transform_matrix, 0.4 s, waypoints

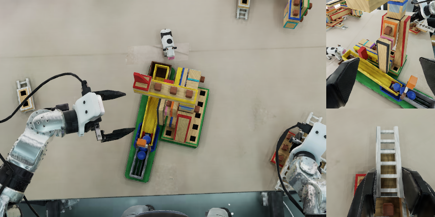R 275 -362 39, 64 -39 -66, -52 -86 1, 31. L 306 81 193, 25 -92 -31, -96 -26 0, 78. Camera 78 5 928, 31 -1 -95, -2 -100 0
right matrix: 0.570 -0.515 0.640 0.275 -0.338 -0.857 -0.389 -0.362 0.749 0.005 -0.663 0.039; gripper: 0.031
left matrix: 0.082 -0.964 0.251 0.306 -0.294 -0.265 -0.918 0.081 0.952 0.002 -0.306 0.193; gripper: 0.078

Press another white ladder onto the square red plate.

right matrix: 0.575 -0.517 0.634 0.273 -0.337 -0.856 -0.393 -0.362 0.746 0.012 -0.666 0.033; gripper: 0.000
left matrix: 0.083 -0.965 0.251 0.306 -0.295 -0.264 -0.918 0.081 0.952 0.002 -0.307 0.193
